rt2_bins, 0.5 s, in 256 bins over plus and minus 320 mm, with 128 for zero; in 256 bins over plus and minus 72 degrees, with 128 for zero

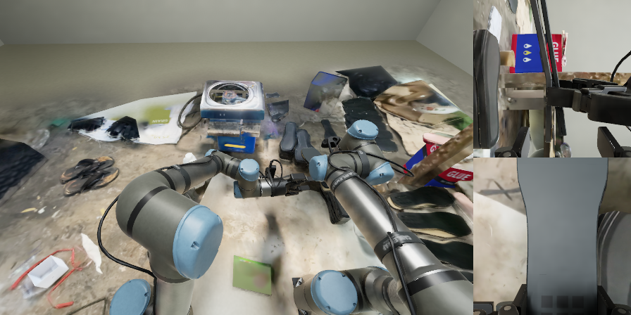R 410 -411 210, 11 1 -99, 6 -100 0, 63. L 377 -333 220, 9 -100 0, 0 0 100, 66. Camera -54 -4 928, 64 -3 -77, -4 -100 0

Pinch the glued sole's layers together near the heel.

0 121 120 122 128 118 125 185 128 128 128 128 128 128 63
